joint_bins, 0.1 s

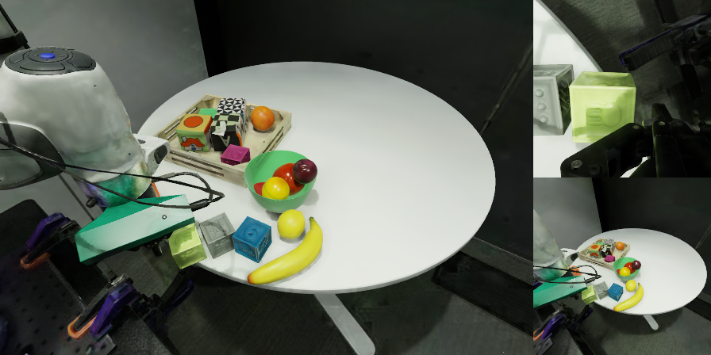R joints -19 12 7 -169 24 181 -99, 287 -90 49, 0 1 -100, -90 44 1, 0. Camera 199 -431 489, 55 46 -69, 61 -79 -4

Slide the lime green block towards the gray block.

133 129 122 133 127 124 128 0
